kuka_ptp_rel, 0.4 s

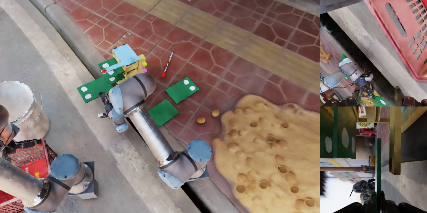R joints 122 -26 98 -71 96 90, 596 198 224, 90 44 -1, 0 -1 -100, 7. L joints 146 -67 131 -118 -138 86, 231 525 346, 40 -74 -54, 39 67 -64, 60. Camera -335 -2 1546, 51 -13 -85, -14 -99 6

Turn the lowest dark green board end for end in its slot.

R: PTP_REL {A1 -2.96, A2 -0.23, A3 1.06, A4 -0.77, A5 -2.95, A6 -0.22}
R: GRIP(0.3)
L: PTP_REL {A1 -2.43, A2 0.57, A3 1.03, A4 1.89, A5 -5.38, A6 28.95}
L: GRIP(25.5)
